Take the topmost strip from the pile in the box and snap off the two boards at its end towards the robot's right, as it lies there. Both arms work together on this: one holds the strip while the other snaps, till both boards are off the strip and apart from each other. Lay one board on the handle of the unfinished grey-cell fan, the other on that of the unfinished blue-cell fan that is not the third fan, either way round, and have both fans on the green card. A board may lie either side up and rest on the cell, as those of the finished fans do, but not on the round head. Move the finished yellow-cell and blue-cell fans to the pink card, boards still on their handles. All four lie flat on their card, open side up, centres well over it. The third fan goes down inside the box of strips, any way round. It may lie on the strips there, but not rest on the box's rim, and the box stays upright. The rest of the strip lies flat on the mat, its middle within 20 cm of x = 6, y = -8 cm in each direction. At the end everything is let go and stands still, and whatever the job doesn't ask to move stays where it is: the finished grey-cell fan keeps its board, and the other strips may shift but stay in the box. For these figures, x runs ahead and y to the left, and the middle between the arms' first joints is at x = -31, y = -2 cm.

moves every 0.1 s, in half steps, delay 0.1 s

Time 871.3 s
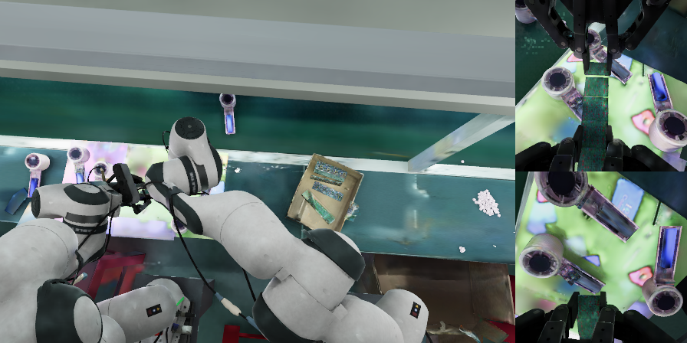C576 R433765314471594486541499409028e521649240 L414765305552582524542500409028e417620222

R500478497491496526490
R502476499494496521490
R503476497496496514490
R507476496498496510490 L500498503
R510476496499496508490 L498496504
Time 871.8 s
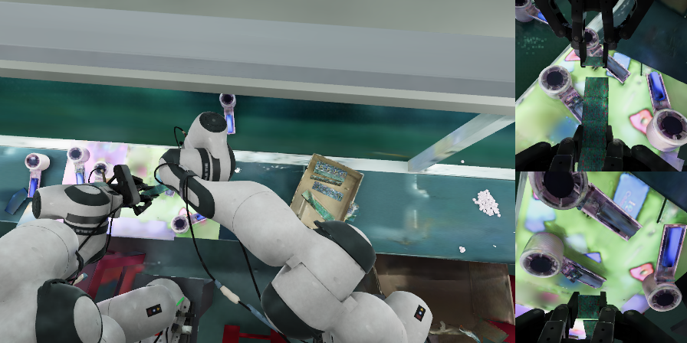C576 R436765316460590482541500409028e525648244 L414766304552582524542500409028e417620222

R510476496499496508490 L498496504
R506476495498496507490 L498496504
R502478493498496507490 L498496504
R495478491498496507490 L498496504
R494480490498496507490 L498496504
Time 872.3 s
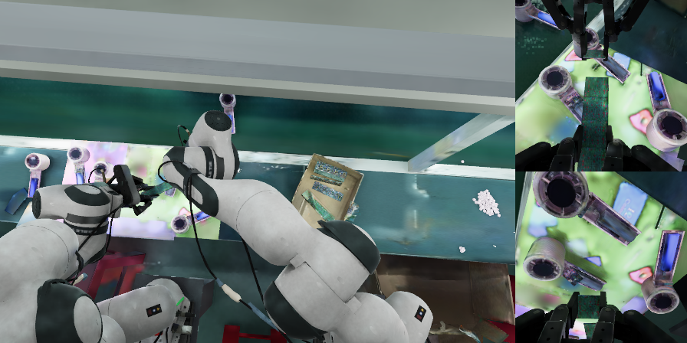C576 R438765317460590482541500409028e526647244 L414766304552582524542500409028e417620222

R494480490498496507490 L498496504
R494480490498496507490
R495482491498498507490
R498486494
R502492496
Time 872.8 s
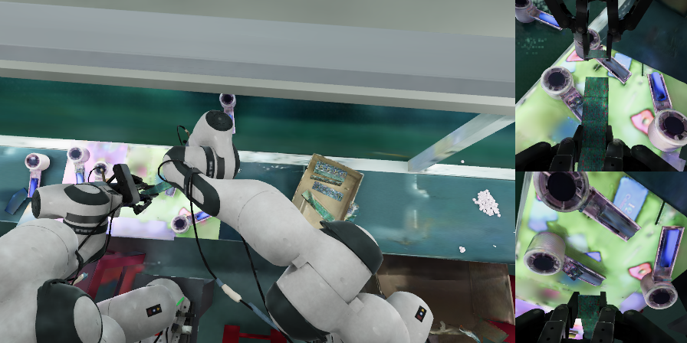C576 R437763316458589482542501409028e527646244 L414766305552582524542500409028e417620222

R500498497
hold
R499504498
hold
hold
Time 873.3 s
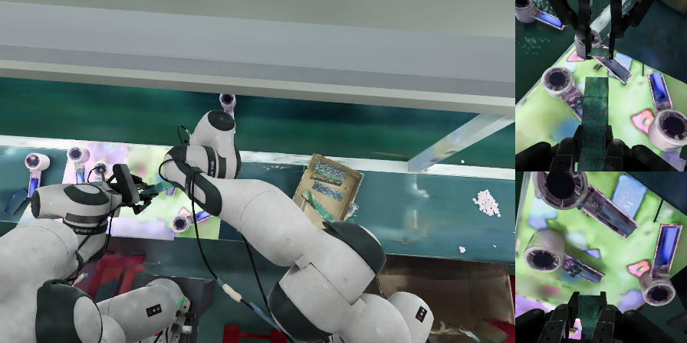C576 R437762315457588481542501409028e528645244 L414765305552582524542500409028e417620222

hold
R512512505502482490490 L502500499505500490490
R526520509508464482490 L503500500509500479490
R540530518516446473490 L503500500513500473490
R545538530522436468490 L498504504515498468490
R547544536529430467490 L495508507515498468490
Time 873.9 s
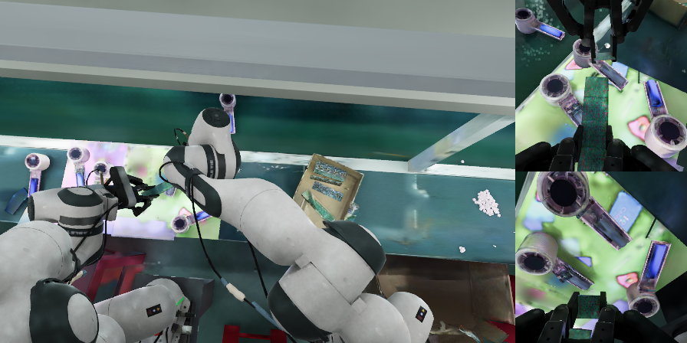C576 R443764314469592477560501420028e527646244 L416764304560575528542500409028e415620224

R546550537532426467490 L492510509517498467490
R544550536536424469490 L489512512517498467490
R544548536539424472490 L489514512515498466490
R540542537538428477490 L488516513510498475490
R538538538540432482490 L488518513507498486490
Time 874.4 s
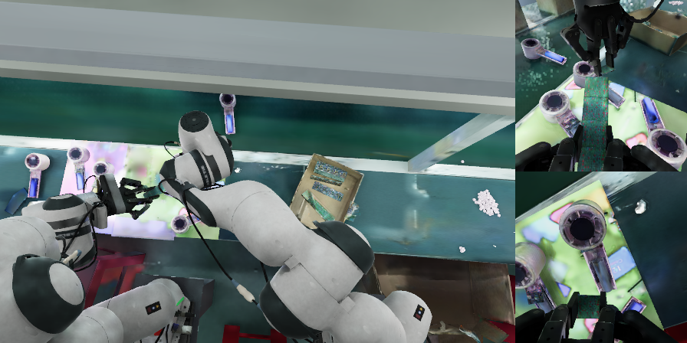C576 R452771317492599486588500452028e524649244 L416763303573560533542500409028e410621230

R528528529529454488490 L489518515503498495490
R517518522520472493490 L492512512
R507506518515486495490 L492510512
R504500517510492496490 L494510511
R503498516510494496490 L494510508
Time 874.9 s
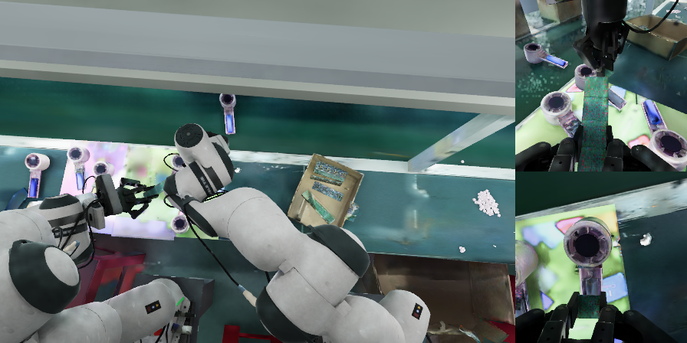C576 R456776319499600496596500473028e522649242 L415764304575557534542500409028e407623235

R502498514510496496490 L495510504
R501498513507496496490 L498506501
R500500506
hold
hold
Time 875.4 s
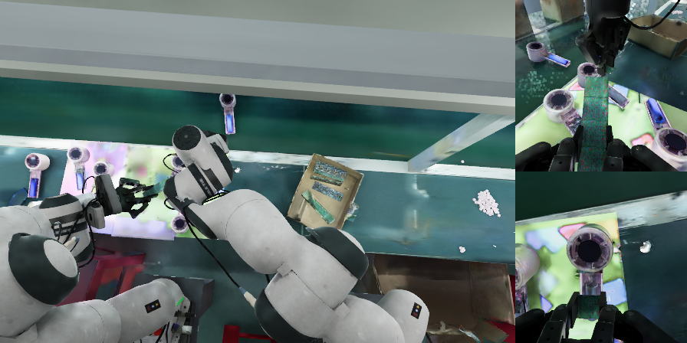C576 R456775321500600500597500476028e521649241 L415765305575556535542500409028e406624237

hold
hold
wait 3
R498522504
R499542508
R499556511
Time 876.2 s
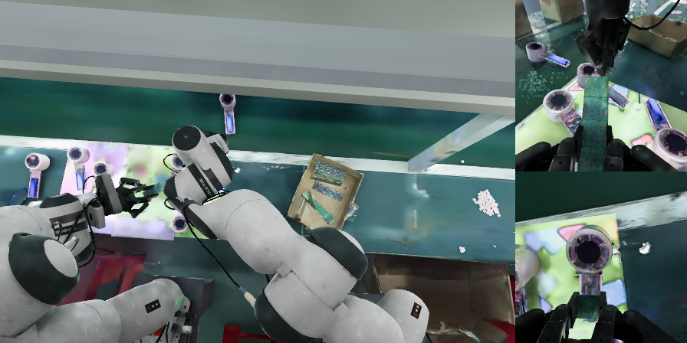C576 R456776321501600500597499475028e521649241 L415765305575556535542500409028e406624237

R499564514
R495556512
R491544514
R485524510497500505490
R482510507497500505490
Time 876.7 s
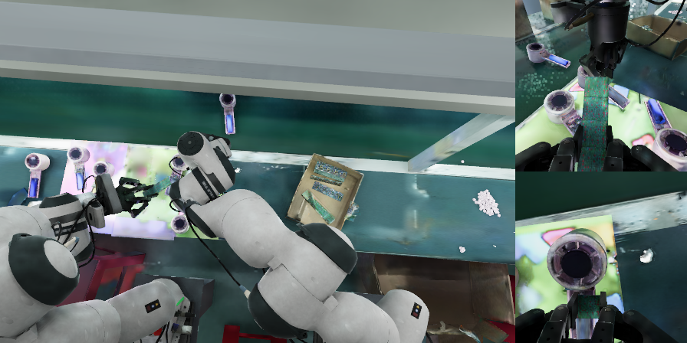C576 R458786323503600501597497475028e518654243 L415765305575556535542500409028e406624237

R483504504497500505490
R483504504497500505490
R483504504497500505490
R483504504497500505490
R484504503497500505490
R487504503
R493504501
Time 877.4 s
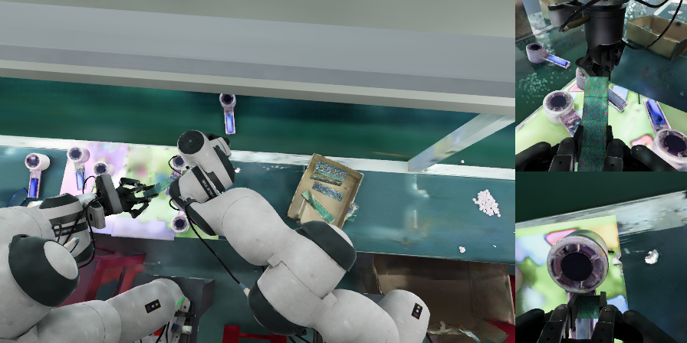C576 R457786323501600501597499474028e518655244 L415765305575556535542500409028e406623237

R497504500
hold
hold
hold
hold
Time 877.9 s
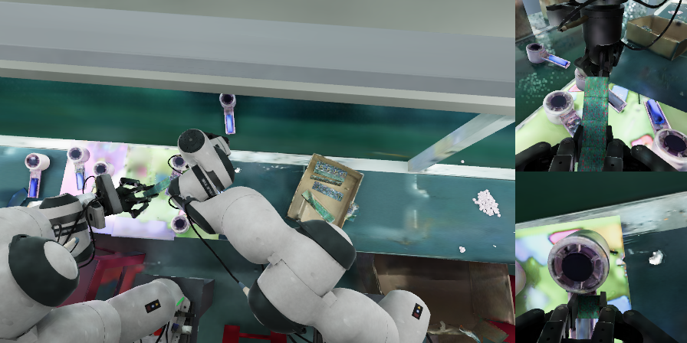C576 R456786324500600500597500475028e518655245 L415765305575556535542500409028e406623237

hold
R502502499500500500519
R502502499500500500519
R502502499500500500519
R500500497500500500510
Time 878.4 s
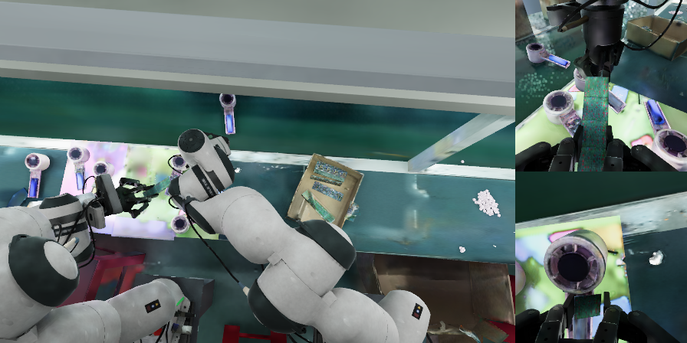C576 R456786324500600500597500475040e518655245 L415765305575556535542500409028e406623237

R496468498501498504500
R493436495502494509500
R479406491506482532500
R467380483510470555500
R469376471509462572495
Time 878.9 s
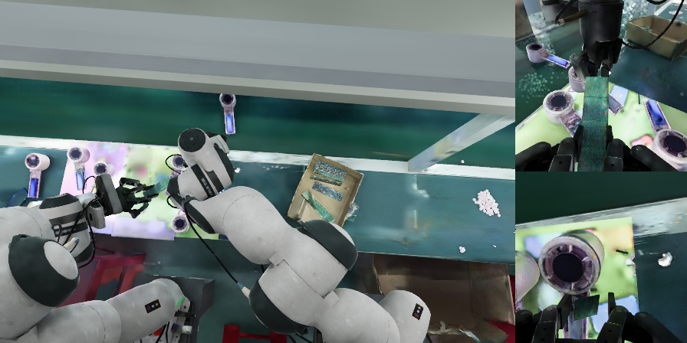C576 R452782324492600501598508480046e521653245 L415765305575556535542500409028e406623237

R483384462507456578495
R493402458505458573494
R505428466506466553500
R497438466505466554500
R487444461501462560500
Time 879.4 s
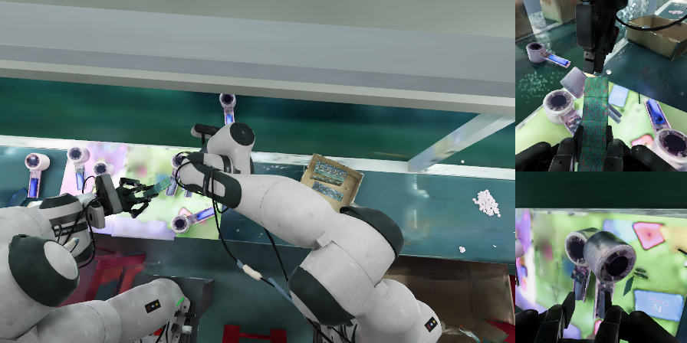C576 R443766322445583495583556503038e538644251 L415765305575556535543500409028e406623237

R474442451494456569500
R500500500500500500500
R500500500500500500500
R493506498504504489500
R487500488502502490500
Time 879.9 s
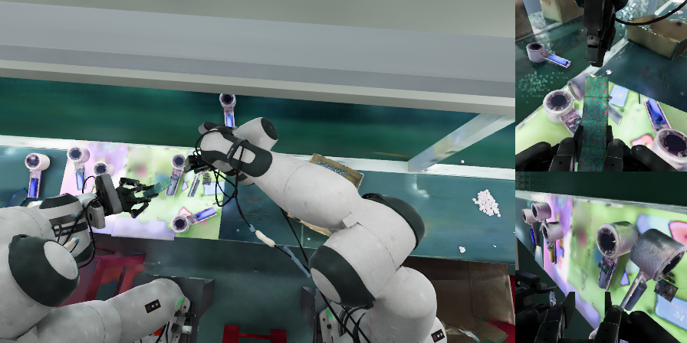C576 R442762321429569487568572510038e545644256 L415765305575556535543500409028e406623237

R495500488502502490500
R503502492501502492500
R509502495501502492500
R509502495501502492500
R509502495502500493500
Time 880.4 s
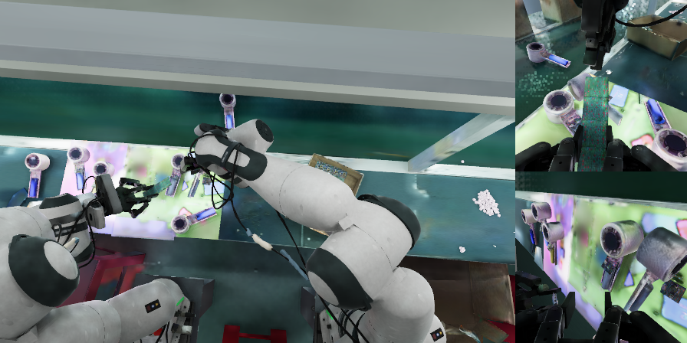C576 R440762320430570487569571510038e544645256 L415765305575556535543500409028e406623237

R508500493
R508498493
R508496493
R509496495
R509496495
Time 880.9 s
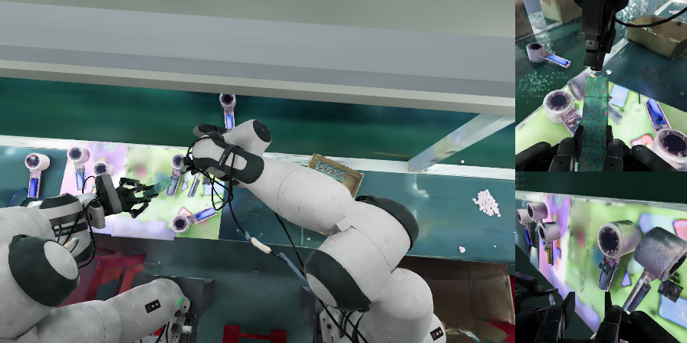C576 R440762320431572488571570510038e543644255 L415765305575556535543500409028e406623237

R506498495
R503500495
R502500496
hold
hold
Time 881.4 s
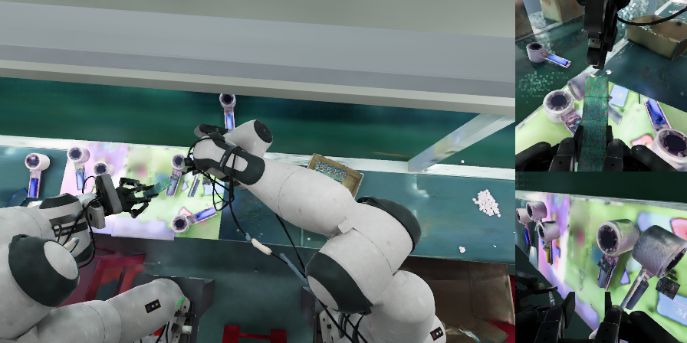C576 R441762319432572488571569510038e544644254 L415765305575556535543500409028e406623237

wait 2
R489488494497490518500
R483478486493480535500
R470464478486466560495
R465456478480458575495
R449466486481464572495
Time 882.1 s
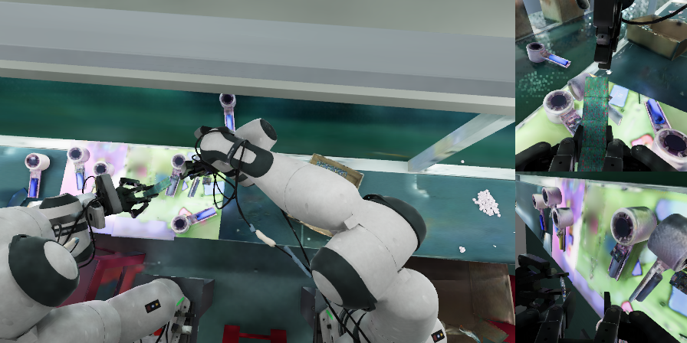C576 R440758314425562477560579514035e546645257 L415765305575556535543500409028e406623237

R435478495483472563500
R436490505488484545500
R444492509495492531500
R458488515497498521500
R470484518499500517500
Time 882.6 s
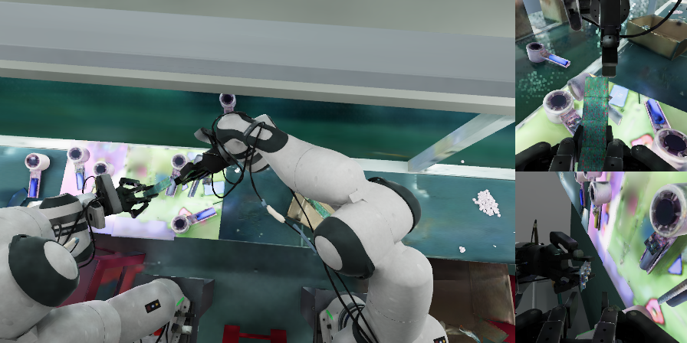C576 R434757310417539460537592514031e550654267 L415765305575556535542500409028e406623237

R477482520499500514500
R480484520499502514500
R485490516499502511500
R491498511499502508500
R497502505
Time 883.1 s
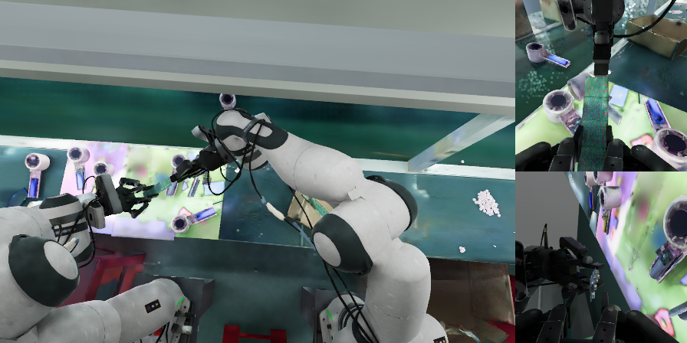C576 R432755312415535461532594514031e550656268 L415765305575556535542500409028e406623237

hold
hold
hold
R500496497
R500498497
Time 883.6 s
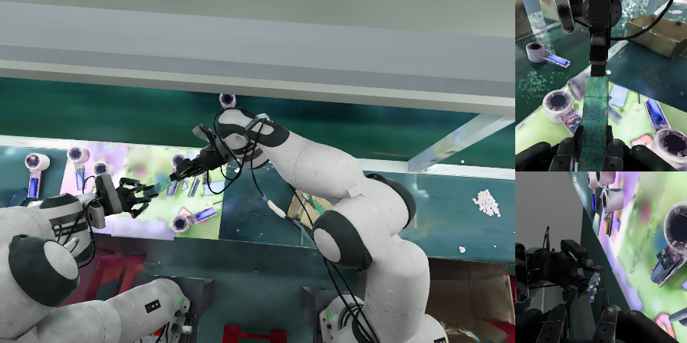C576 R431755312414533461530595513031e550658270 L415765305575556535542500409028e406623237

hold
hold
hold
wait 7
R503502497
R503502497
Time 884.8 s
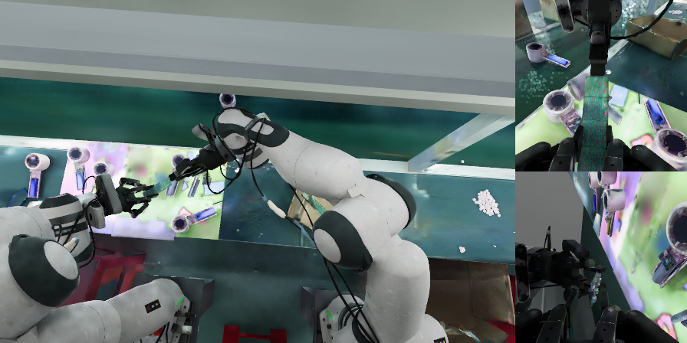C576 R431755312414533461530595514031e550657269 L415765305575556535542500409028e406623237

R503504497
R503504497
hold
hold
hold
hold
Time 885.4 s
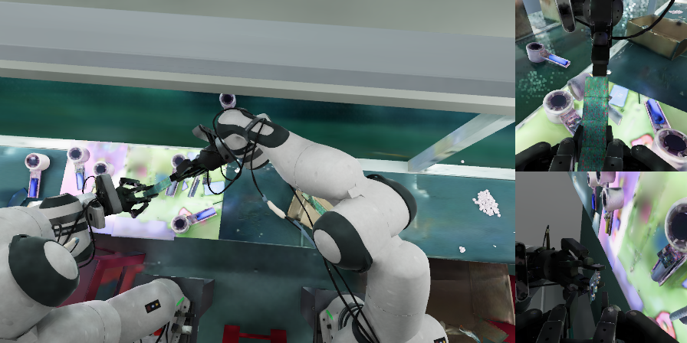C576 R431755312414533461530594514031e550657269 L415765305575556535542500409028e406623237

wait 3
R488506495
R474510488
R462514483
R455518481
R464516489
R476514497
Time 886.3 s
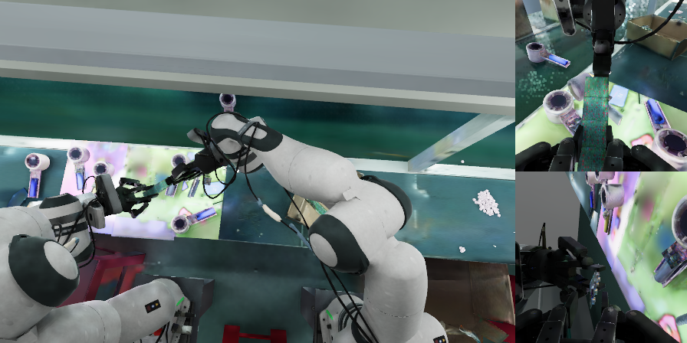C576 R427756308415535461532594515031e548657268 L415765305575556535542500409028e406623237

R487510506497502505500
R491508511497502505500
R492506512497502505468
R492506512497500505468
R492504512497500505472
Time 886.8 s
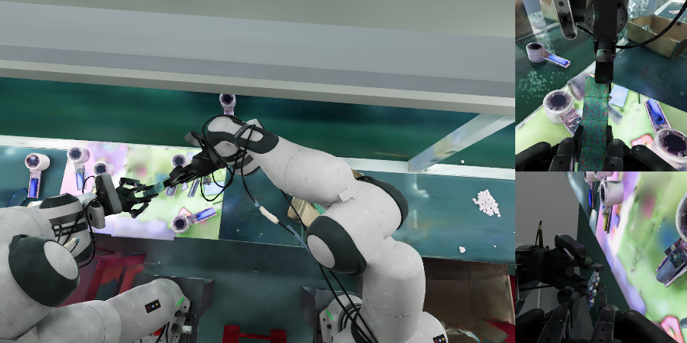C576 R426757308415535461532594514022e546658268 L415765305575556535542500409028e406623237

R491500511498500507483
R492498507500500506493
R497496505
R500496503 L506500498
R500496503 L507500496
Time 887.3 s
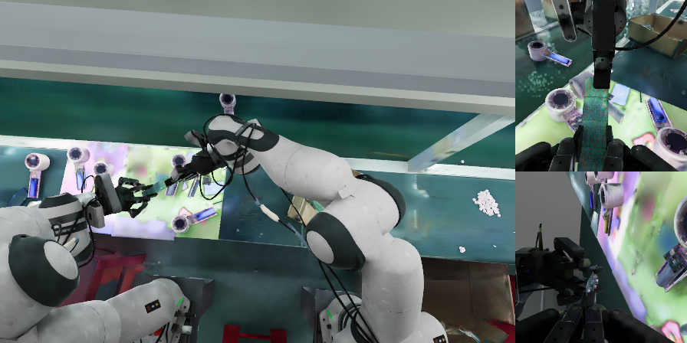C576 R425758309414533461531594513004e547660270 L414765305574557535543500410028e406623237

R500496503 L507500496
R500496503 L507500496
R500496503 L507500496
R500496503 L507500496
R500496503 L507500496
R500496503 L507500496
R498496501 L507500496
R500496503 L506500498
R501498502503500495496 L506500498
R501498502505500488496 L506500498
R503500503512500477496 L505500496
R504502505515500466496 L505500496
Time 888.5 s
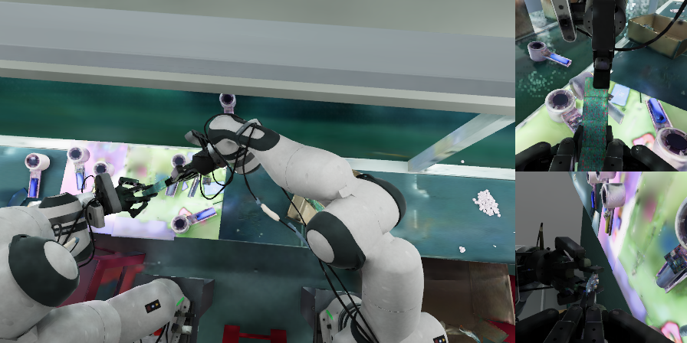C576 R425758309414533460530594514004e546659269 L414765305574557535543500410028e406623237

R507506505520502453496 L505500496
R507508505524504445496 L505500496
R508510506527504440496 L505500496
R510512505528506438496 L507500496
R510512505528508441496 L507500496
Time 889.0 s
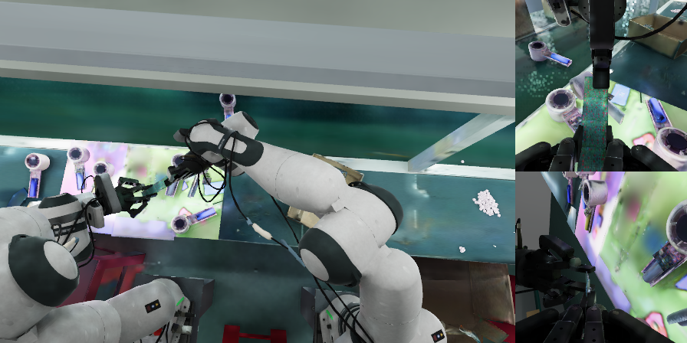C576 R425758309426556462550583525004e542654263 L414765305574557536543500410028e406623237

R510512505528508444496 L507500496
R510512505523508451496 L507500496
R511512506521508458496 L507498499
R512512508515508468496 L506496500
R514510509512510477496 L504496502
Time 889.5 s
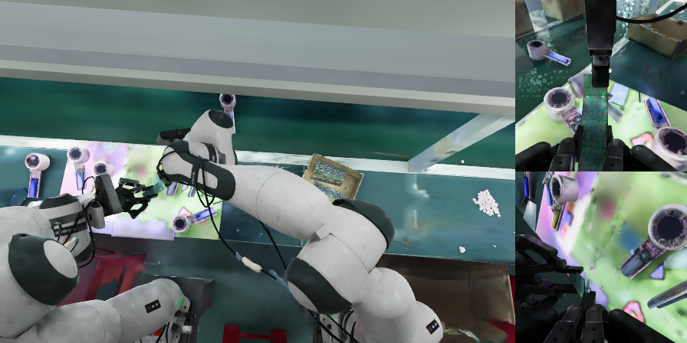C576 R425758309445579472570562535004e535648254 L414766305574557535543499410028e406624237

R521508509507508486496 L505492503
R532504507505504490496 L498494507
R536498505503504492496 L494494511
R538496504502502493496 L489496509
R534494500502502493496 L488498508
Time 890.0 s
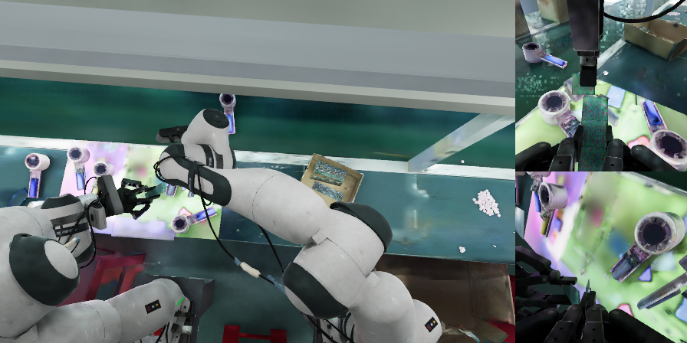C576 R427758312448582476574557535004e534648252 L416765304576556534542499409028e406623237

R530494492502500493496 L490500506
R526496488502500493496 L490502504
R525498486502500493496 L491504502
R525498483502500493496 L493504501
R525498483502500493496 L494504500
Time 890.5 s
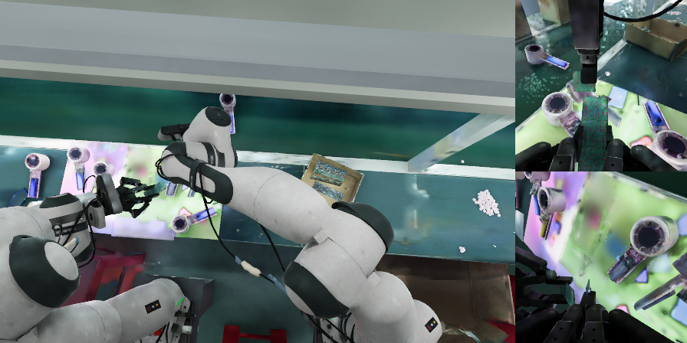C576 R428758314448582477575557535004e534647252 L416764305575556535542500409028e406623236

R524498485500500494496 L494504500
R519498489 L497504500
R512498492 L497504500
R505500496 L500504500
L500504500
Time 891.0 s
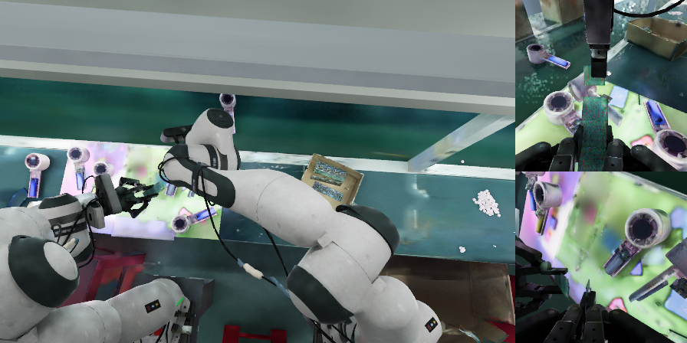C576 R431757312450584477576555535004e535645251 L415764305575556535542500409028e406623236

R497504500 L500504500
R496504501 L500504500
R495502504
R495502504
R495502504
R495502504
R495502504
R495502504
R495502504
R495502504
R495502504
R495502504
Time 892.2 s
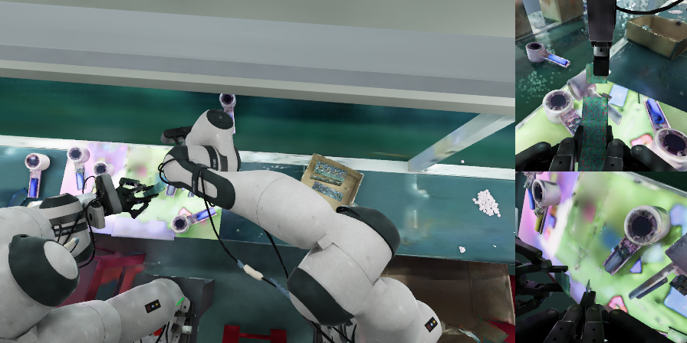C576 R432757311451584477576554535004e535645250 L415765305575556535542500409028e406623237

R495502504
R495502504
R495502504
R495500504
hold
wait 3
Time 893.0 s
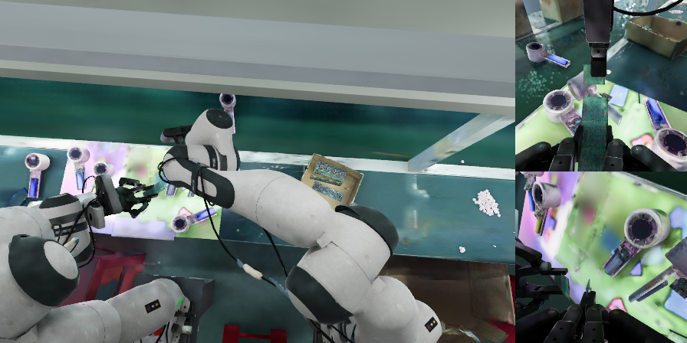C576 R431758312450584477576555535004e535645251 L415765305575556535542500409028e406623237

hold
R515514471497500503496
R528528447497500505496
R547544417494500511496
R563554395495500515496
R579552384495500515496
R588548379496500514496
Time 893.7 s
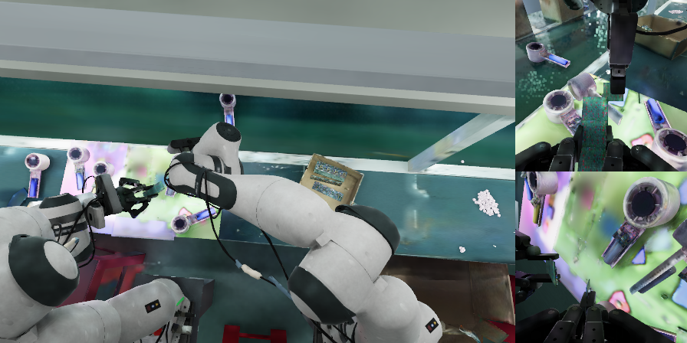C576 R433766303446580474573560532004e536645251 L415765305575556535542500409028e406623237

R589540383498500513496
R584534390498500513496
R568516423501500507496
R552502453
R534488475
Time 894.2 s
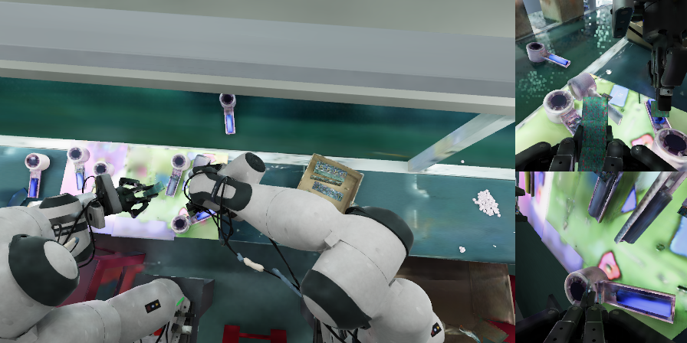C576 R443775286439574471568567529004e540641249 L415765305575556535542500409028e406623237

R524482485
R522484486
R521488487
R518494490
R512500495
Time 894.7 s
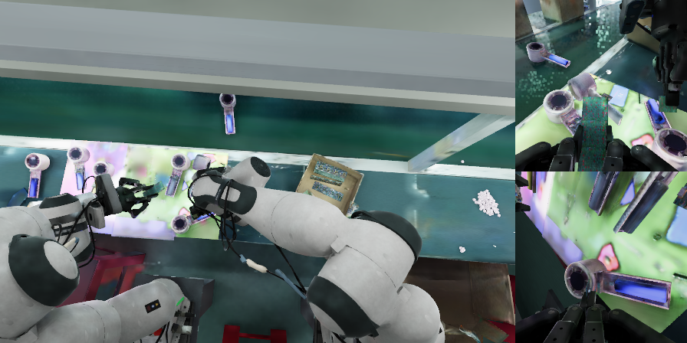C576 R446773284439574472568567530004e542639247 L415765305575556535542500409028e406623237

R504502499
R498504501
R494504502
R494504502
R494504502
R494504502
R494504502
R494504502
R494504502
R495504504
R495504504
R494502505
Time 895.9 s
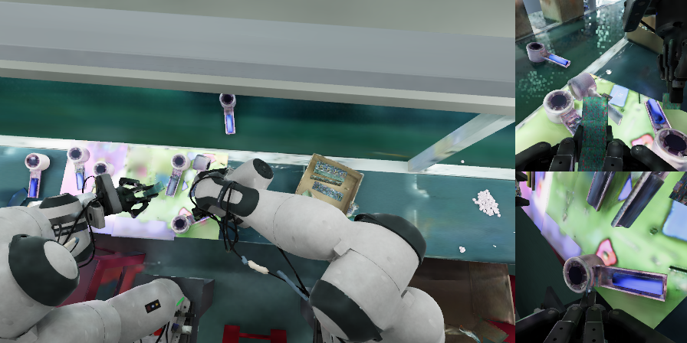C576 R447773283439575472568567530004e543638246 L415765305575556535542500409028e406623237

R495502504
R497500503
hold
hold
hold
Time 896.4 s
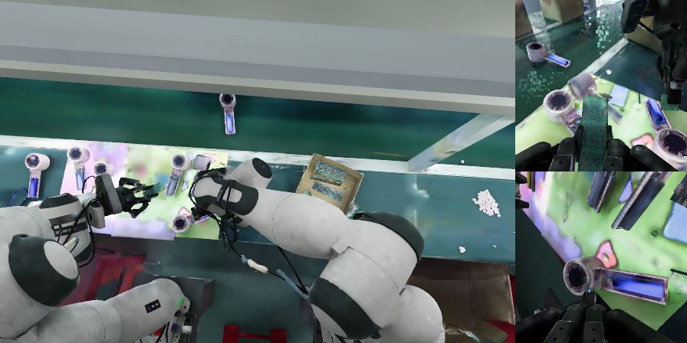C576 R447774284439574472568567530004e543639247 L415765305575556535542500409028e406623237

hold
R495520497
R488538495
R482552492
R479558491
R481550493
R485538497
R487522501
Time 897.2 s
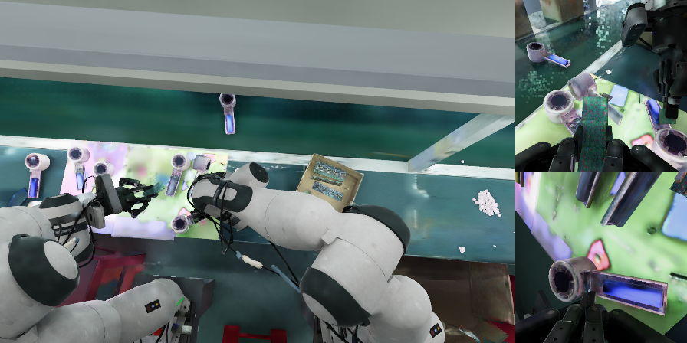C576 R445782282440575472568566530004e540643251 L415765305575556535542500409028e406623237

R491508502
R494500502
R496500501
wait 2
R496502501
R497502503
R497502503
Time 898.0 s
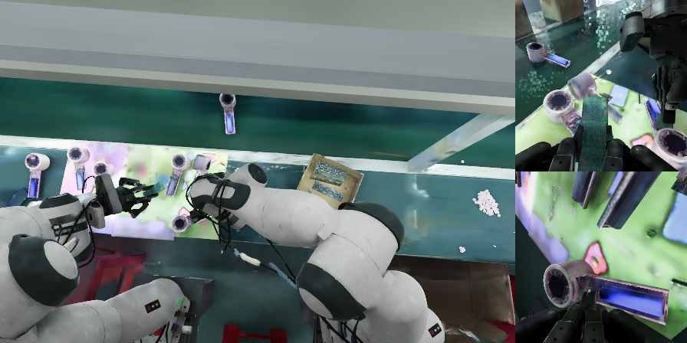C576 R444784282439574472568567530004e539645252 L415765305575556535542500409028e406623237

hold
R501502502500500500514
R501502502500500500512
R501504502500500500511
R511510504
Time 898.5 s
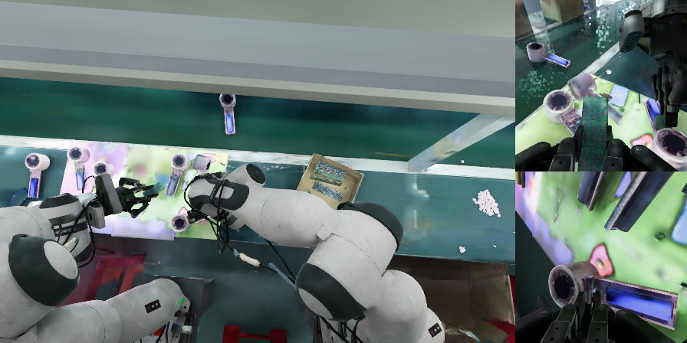C576 R442783282439574472567567530016e538645252 L415765305575556535542500409028e406623237

R514510504
R513510502
R513508502
R513508502
R513508502
R513508502
R522498507
R530486511
R539460514
R546436516
R583412504500502494500
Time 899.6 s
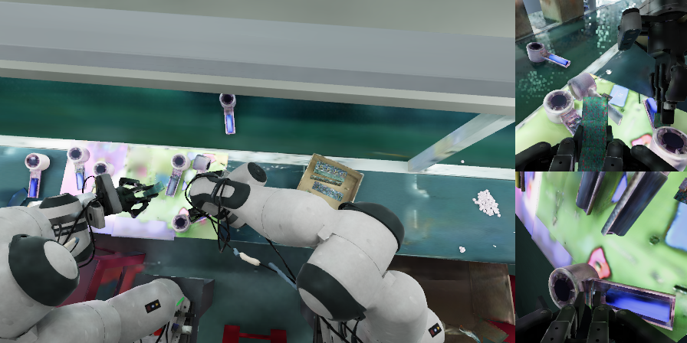C576 R443782285438574474568567530016e539643251 L415765305575556535542500409028e406623237

R614392485501506489500
R654396470503512482506
R680408457503516479506
R696422452503520476506
R705434449502520475500
